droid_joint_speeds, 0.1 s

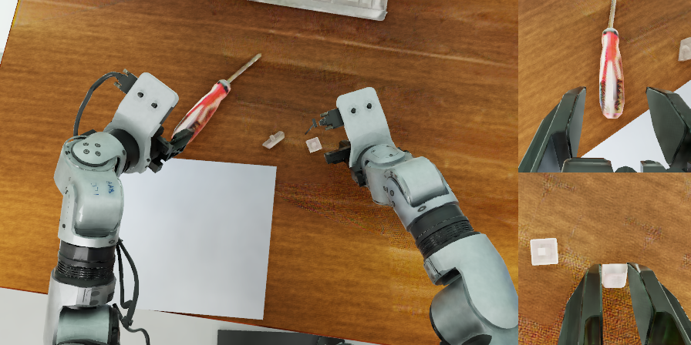R joints -68 -28 48 42 64 47 -5, 384 -107 17, 47 16 -87, 32 -95 0, 17. L joints -48 24 -2 9 13 59 -52, 385 132 85, 55 -43 -71, -60 -80 2, 45. Camera 143 9 855, 23 1 -97, 4 -100 0

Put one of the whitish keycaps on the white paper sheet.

[-0.07, -0.13, -0.14, -0.31, 0.17, 0.34, -0.20, 0.84, 0.00, 0.00, 0.00, 0.00, 0.00, 0.00, 0.00, 0.44]
